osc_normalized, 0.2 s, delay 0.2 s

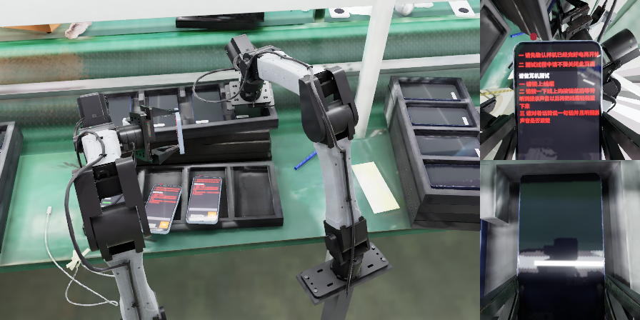R 491 -229 155, 47 -16 -87, -32 -95 0, 77. L 355 24 267, 9 -97 -22, 48 -15 87, 77. Camera -477 270 991, 65 -32 -69, -44 -90 0

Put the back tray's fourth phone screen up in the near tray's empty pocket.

[-0.014, -0.002, 0.110, 0.004, 0.013, 0.001, -0.03, 0.000, 0.000, 0.000, 0.000, 0.000, 0.000, -0.03]
